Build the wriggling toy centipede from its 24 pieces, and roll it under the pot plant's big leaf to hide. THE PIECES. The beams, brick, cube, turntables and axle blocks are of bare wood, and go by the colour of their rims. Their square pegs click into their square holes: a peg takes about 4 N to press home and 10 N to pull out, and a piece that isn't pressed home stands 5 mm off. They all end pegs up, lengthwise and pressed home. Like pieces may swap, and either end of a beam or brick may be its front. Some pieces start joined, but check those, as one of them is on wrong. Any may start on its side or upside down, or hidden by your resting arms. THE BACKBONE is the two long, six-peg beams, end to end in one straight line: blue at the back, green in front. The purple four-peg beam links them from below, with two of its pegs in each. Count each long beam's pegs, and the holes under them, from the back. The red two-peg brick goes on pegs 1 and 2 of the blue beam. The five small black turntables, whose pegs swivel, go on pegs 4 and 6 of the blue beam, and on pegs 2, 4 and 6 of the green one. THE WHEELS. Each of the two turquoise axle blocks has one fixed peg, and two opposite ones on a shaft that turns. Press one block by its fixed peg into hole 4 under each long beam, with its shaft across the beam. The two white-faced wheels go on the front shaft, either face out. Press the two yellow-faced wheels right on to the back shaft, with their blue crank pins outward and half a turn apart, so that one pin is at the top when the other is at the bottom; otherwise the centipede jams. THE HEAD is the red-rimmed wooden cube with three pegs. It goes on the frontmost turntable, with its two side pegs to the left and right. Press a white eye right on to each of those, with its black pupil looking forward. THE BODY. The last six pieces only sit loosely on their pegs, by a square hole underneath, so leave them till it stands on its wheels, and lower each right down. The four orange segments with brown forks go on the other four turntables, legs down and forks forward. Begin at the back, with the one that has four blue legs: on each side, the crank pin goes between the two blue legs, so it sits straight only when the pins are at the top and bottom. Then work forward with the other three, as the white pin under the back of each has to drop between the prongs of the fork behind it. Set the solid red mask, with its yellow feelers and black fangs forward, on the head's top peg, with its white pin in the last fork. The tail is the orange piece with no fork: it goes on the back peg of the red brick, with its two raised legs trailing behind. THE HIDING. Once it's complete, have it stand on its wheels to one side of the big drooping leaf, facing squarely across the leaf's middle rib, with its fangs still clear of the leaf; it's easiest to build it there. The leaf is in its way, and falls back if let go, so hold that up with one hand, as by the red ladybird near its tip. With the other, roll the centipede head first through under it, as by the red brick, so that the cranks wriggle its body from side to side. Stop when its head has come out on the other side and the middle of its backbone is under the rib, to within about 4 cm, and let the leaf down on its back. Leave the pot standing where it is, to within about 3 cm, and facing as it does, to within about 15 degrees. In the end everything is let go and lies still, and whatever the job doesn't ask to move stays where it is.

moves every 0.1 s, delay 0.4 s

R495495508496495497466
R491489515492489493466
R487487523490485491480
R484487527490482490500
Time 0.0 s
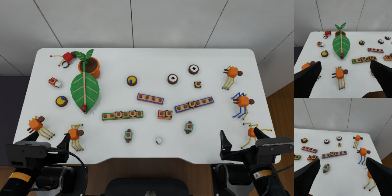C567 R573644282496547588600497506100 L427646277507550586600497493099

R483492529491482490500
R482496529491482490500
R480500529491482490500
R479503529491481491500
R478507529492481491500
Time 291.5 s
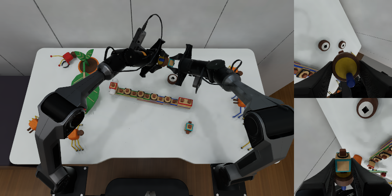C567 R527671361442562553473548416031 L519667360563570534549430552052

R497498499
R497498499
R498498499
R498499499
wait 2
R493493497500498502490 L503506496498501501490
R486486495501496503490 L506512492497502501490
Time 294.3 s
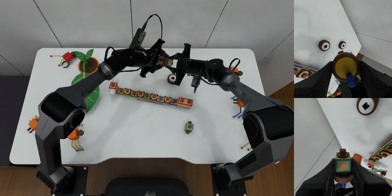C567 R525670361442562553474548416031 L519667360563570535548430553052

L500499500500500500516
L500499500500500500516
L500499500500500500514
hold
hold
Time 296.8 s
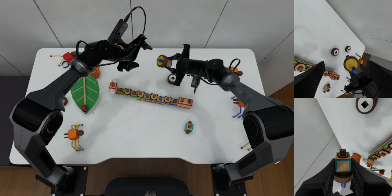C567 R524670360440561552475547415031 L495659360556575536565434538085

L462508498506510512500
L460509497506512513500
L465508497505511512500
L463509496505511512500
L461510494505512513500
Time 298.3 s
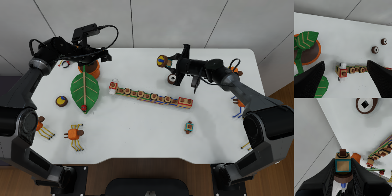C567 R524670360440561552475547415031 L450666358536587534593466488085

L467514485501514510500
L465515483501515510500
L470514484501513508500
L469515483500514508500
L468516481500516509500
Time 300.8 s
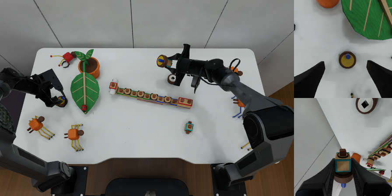C567 R524670360440561552475547415031 L398694332520596519556504417085

L500512491498502499500
L501510492
L502509493
L502508494
L503507495
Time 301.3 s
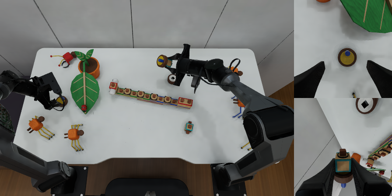C567 R524670360440561552475547415031 L397696330521596517552504415085

L503507495
L503507494
L503507494
L503507495
L503507495
L503507495
L503507495
L503507495
L503507495
L502506495
L501504497
L501502499
hold
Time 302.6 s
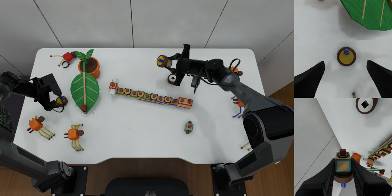C567 R524670360440561552475547415031 L397698329521596517552504415085

hold
L502509500
L503515500499498499500
L503516500
L504514501
L504512502
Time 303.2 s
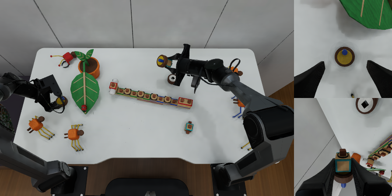C567 R524670360440561552475547415031 L397699329521596516552503415085

L505511502
L505507502
L504506502
L504507502
L505508502
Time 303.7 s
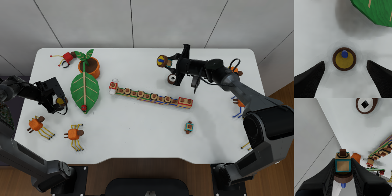C567 R524670360440561552475547415031 L398705329521596515554501416085

L505509502
L505506501
L504503501
L503501501
L503500501
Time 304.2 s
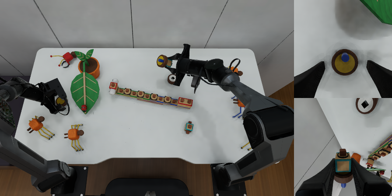C567 R524670360440561552475547415031 L398708329521596515554502416085

L503500501
L503500501
L503500501
L503500501
L502500501
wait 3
L501500500500500500460
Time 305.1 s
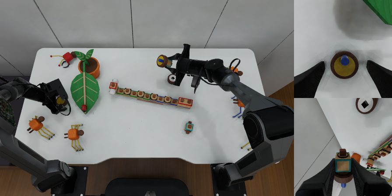C567 R524670360440561552475547415031 L399709329522596515553501415085

L501500500500500500460
L500500500500500500460
L500500500500500500460
L500500500500500500460
L500500500500500500460
hold
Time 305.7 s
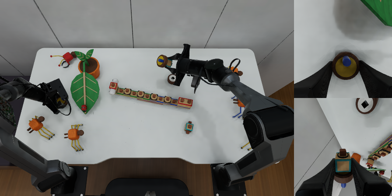C567 R524670360440561552475547415031 L399709329522596515553501415052

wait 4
R498499495503495495490 L500487500
R496499489507490490490 L500475499
R495499486509486487490 L503462501500498499490
R495499484510485486490 L505452504501496499490
R494500486508486489490 L504455505501495500490
R494500486508486489490 L508456506501492499490
R494500485508486489490 L512456506500490499490
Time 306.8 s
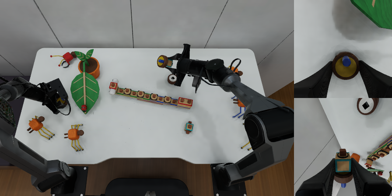C567 R525669359441562552483553417031 L400705329523596515554500416052

R494500486508487489490 L512459506500490499490
R495500485508485488490 L516459507499488498490
R495500484509484487490 L519459508499486497490
R495500486508486489490 L515466507499488497490
R495500484508485489490 L518467507499486496490
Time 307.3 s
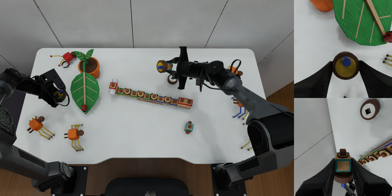C567 R524668354442565549503563422031 L405690331524596517562499422052

R495500483509483488490 L522466508498484495490
R496500481510481486490 L528464510498482494490
R496501480511480484490 L531463510498481493490
R497501481511480484490 L532465510497480492490
R498501481512480484490 L532467509497480491490
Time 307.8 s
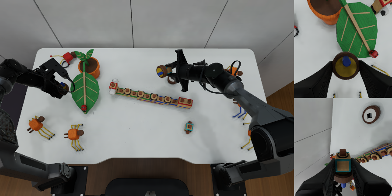C567 R524667350443567547524569432031 L412679334526595518574492434052

R499501482512480484490 L533469509496481491490
R499501482512480485490 L533470508496481490490
R500501483511480485490 L534471507496481490490
R500501483511480484490 L534471506496482490490
R501501483511480484490 L535472506495482490490
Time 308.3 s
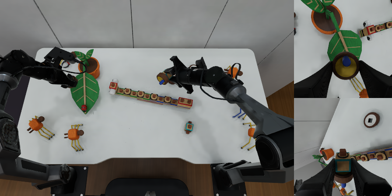C567 R523666344445571544552571452031 L425669337531593518587480455052

R502501484512480484490 L535473505495482490490
R502501484512481484490 L535474504494483489490
R502502485512481484490 L536475503494483489490
R503502486512481484490 L536475502494484489490
R504501487512481484490 L536476502493483489490
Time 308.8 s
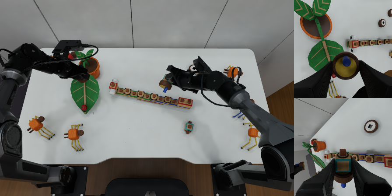C567 R524665338448574542573564478031 L440663339538591517592466479052

R504501488512481484490 L536477502493484489490
R504501488512480484490 L536477502492484489490
R504501489512480484490 L536479501492484489490
R504501489512480484490 L537481501491484489490
R504501489512481483490 L537483500490485489490
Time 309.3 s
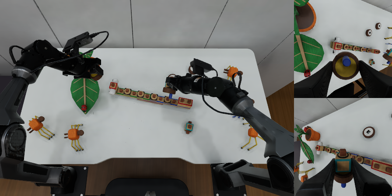C567 R526664333452576543586551506031 L455658338546587514588453504052

R504501490512481483490 L537484500490485490490
R504501491511481483490 L537485499489485490490
R504501492511481484490 L537486499489485490490
R504501492512481484490 L537486498488486490490
R504501492512481484490 L537487497488486490490
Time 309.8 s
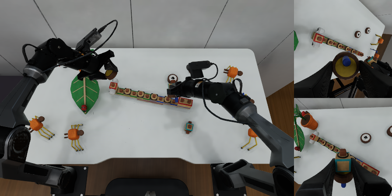C567 R528663329456579544589530534031 L470653336555583511578445528052

R503500493512481484490 L537488496488487490490
R503499494513481484490 L537489495487487491490
R502500495513481484490 L538490495487487491490
R502500496513481484490 L538491494486487491490
R501499497513481484490 L538493493486487492490
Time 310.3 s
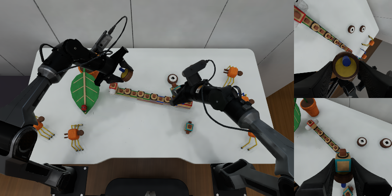C567 R530663325461580545581507558031 L486652333562578506565445552052

R500498498513481485490 L538495492486487492490
R499499499513482486490 L537499492486488493490
R498499499512484487490 L533501493488490494490
R497499500510486489490 L527502494490492495490
R497499501507490493490 L517498498494494496490
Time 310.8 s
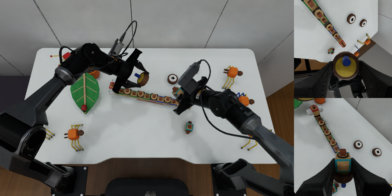C567 R531664322465580548564483575031 L501652328568573499551453572052

R495497502506493495490 L513499500497495497490
R492497503505494496490 L512500500498496498490
R492496503505495497490 L512502500499497499490
R492496504504495498490 L510503499
R492495504504496498490 L508502500499498499490
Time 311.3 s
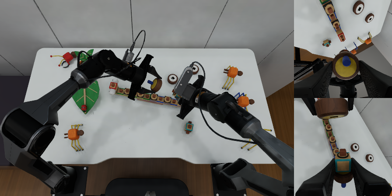C567 R531664321467580550549469582031 L511655325572569496542462582052

R491495505504496498490 L507501501499498498490
R491494505504496498490 L508500501499497498490
R492495506504496498490 L508500500499497498490
R493496505503497498490 L506498501
R494498505502498499490 L504497501
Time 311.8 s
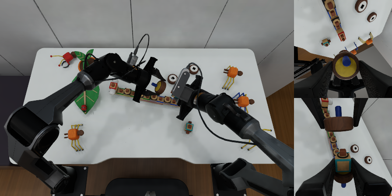C567 R530664321467580551544465583031 L515658324572569495541463584052

R494498505 L502496502
R495499504 L501495503
R495499504 L501495503
R495499504 L501495503
R495498504 L501494502
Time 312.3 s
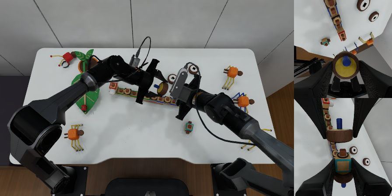C567 R529663321467579552542463583031 L517659323572569495539464585052

R495499504 L501494503
R496498504 L501494502
R497498504 L501494502
R497498504 L501494502
R497498503 L501495502
R497499503 L501494502
R497499503 L501494502
R497499503 L501495502
R497499503 L501495502
R497499503 L501494502
R497498503 L501495502
R498498503 L501494502
R499498502 L501495502
L501495502
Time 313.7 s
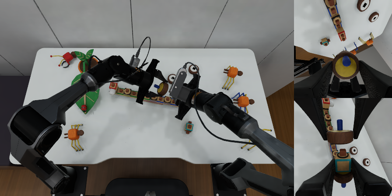C567 R528663321467579552541463583031 L517659323572569495539465585052

L501495502
L501494502
L501494502
L500495502
L500495502
L503495502
L505495501
L508495501501500500490
L509496501
L506496502
L502497503
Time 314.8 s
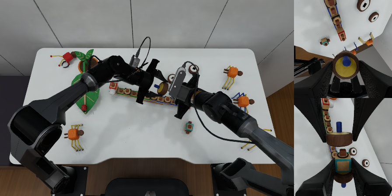C567 R528662322467579552541462583031 L517659323573569496539465585052

L500497504
L500496504
L500496504
L500496504
L500496503
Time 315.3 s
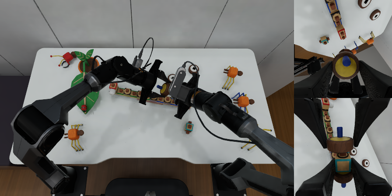C567 R528662322467578552541462583031 L520659323573568495538465586052

L499497503
L499497503
L500497502
L500497502
L499497502
L500498502
L500497502
L500497502
L500497502
L499498502
L499498502
L500498502
L500498501
L500498502
L500498501
L499498501
L499498501
L500498501
L499498501
L499498501
L501499501501501500490
L502500501503501500490
L502500501
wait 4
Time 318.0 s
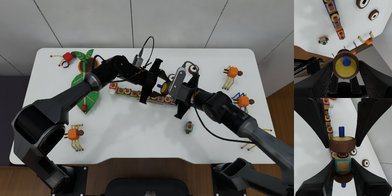C567 R528662322467578552541462583031 L520658323573568496538464585052

hold
hold
hold
L500500499499500500490
L501501499498500501490
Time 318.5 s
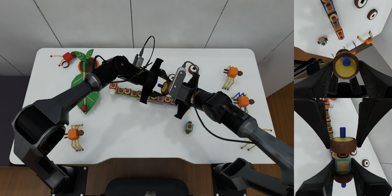C567 R528662322467578552541462583031 L520658324573569497539463584052

hold
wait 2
L501498499
L500498499
hold
hold
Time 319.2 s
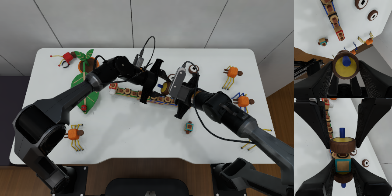C567 R528662322467578552541462583031 L520659324572569496540463584052

hold
L501500499499499499490
hold
L502501499
L502501499
L503501499
L503502500
L503502500
L504503500
L504502501
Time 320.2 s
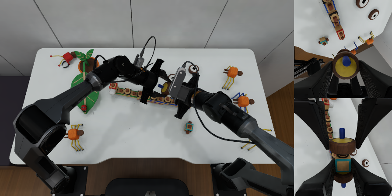C567 R528662322466578552541462583031 L521659323572569496540464584052

L504502500
L503502500
L503501500
L503501500
L503501500
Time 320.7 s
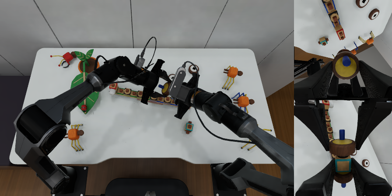C567 R528662322467579552541462583031 L521659323572569496540464584052

L503501499
L503501499
L502501499
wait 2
R495493502503499502490 L505504495498501499490
R490486504505499504490 L509508490496502499490
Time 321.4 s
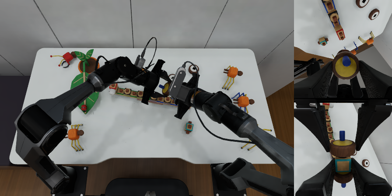C567 R528662322467579552541462583031 L522660323572569496540464584052

R487481506506499506490 L511510487496503499490
R484476507508498508490 L513513484496504500490
R480470508510498510490 L514515481495505501490
R478465510511498511490 L513516478495505501490
R479466510510498511490 L512515479495505501490
R479467509511498511490 L512514480495505501490
R484474508508498508490 L509511484497504501490
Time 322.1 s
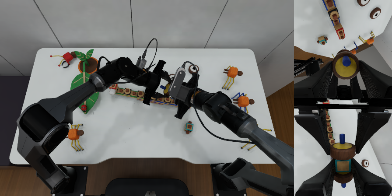C567 R528662322467578552540462583031 L523660323573568495539465585052

R487480506506499506490 L507508488498504501490
R490485505506499505490 L505506490499503501490
R491487505505499505490 L505505491499503501490
R492489503504499504490 L504504493
R494492503503499503490 L503503494500502500490
R496494502502499502490 L502502496
R497496502 L501501497
R499498501501500501490 L501500498501501500490
R500500500500500500490 L500499500
R500501500
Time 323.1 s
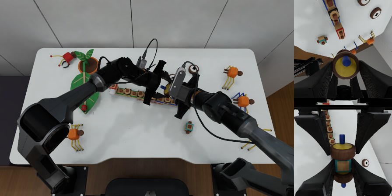C567 R528662322467579552540462583031 L523661323573568495538465585052

hold
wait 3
L500499500501501500516
L500499500501500500516
L500499500500500500514
hold
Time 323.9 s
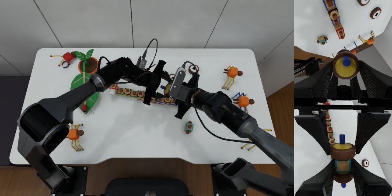C567 R528662322467579552540462583031 L523661323573568495539465585052

hold
hold
L498501500
hold
hold
